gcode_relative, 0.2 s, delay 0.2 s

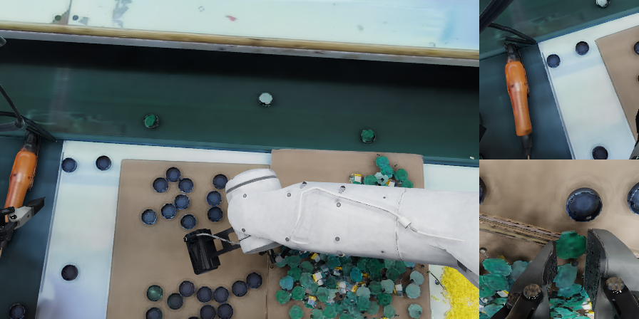R 333 -38 27, 0 0 -100, 93 37 0, 20. L 356 348 210, 77 -22 -60, -29 -96 -3, 120. Camera 229 -13 928, 25 2 -97, 7 -100 0

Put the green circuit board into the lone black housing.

T1 G91 G1 X2.6 Y4.9 Z-3.8 A0.0 B0.0 C0.0 S8.1
